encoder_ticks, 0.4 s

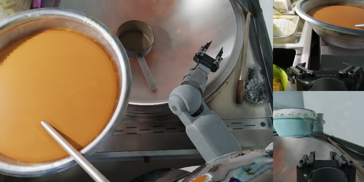R joints -79 84 20 113 19 -11 70, 435 -421 129, 54 -81 -25, -84 -54 -9, 42. L joints 112 -69 -89 -114 -14 28 68, 293 450 124, 74 -33 -58, -39 -92 3, 102. Camera 85 61 952, 34 -16 -93, -41 -91 0
1152,3004,2277,3333,2262,1925,2839,42,3322,1265,1030,747,1883,2370,2825,102

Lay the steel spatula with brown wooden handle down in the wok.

932,3012,2453,3468,2262,1809,2581,41,3322,1265,1030,747,1883,2370,2825,102
